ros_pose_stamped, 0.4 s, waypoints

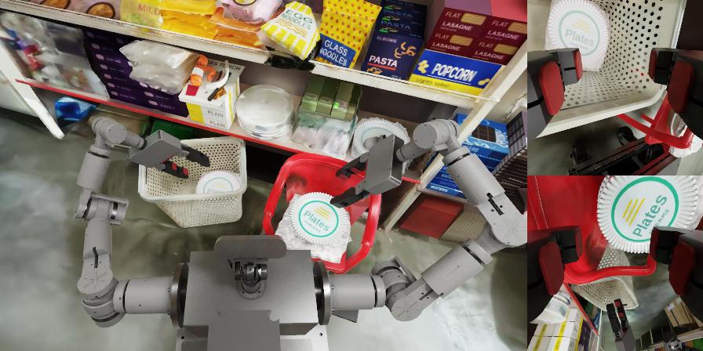R 399 -330 588, 14 41 -90, -95 30 -1, 106. L 593 249 444, 19 -53 -83, 8 -83 55, 106. Camera -191 -7 1616, 53 -3 -84, -2 -100 2
right_pose: {position: {x: 0.3992, y: -0.3300, z: 0.5881}, orientation: {x: -0.576, y: 0.788, z: 0.126, w: 0.180}}
right_gripper: {position: 0.1060}
left_pose: {position: {x: 0.5933, y: 0.2495, z: 0.4438}, orientation: {x: 0.953, y: 0.064, z: 0.079, w: 0.284}}
left_gripper: {position: 0.1060}

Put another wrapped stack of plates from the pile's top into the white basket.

right_pose: {position: {x: 0.3982, y: -0.3318, z: 0.5858}, orientation: {x: -0.575, y: 0.790, z: 0.125, w: 0.175}}
left_pose: {position: {x: 0.5925, y: 0.2497, z: 0.4521}, orientation: {x: 0.953, y: 0.064, z: 0.078, w: 0.284}}
left_gripper: {position: 0.1058}
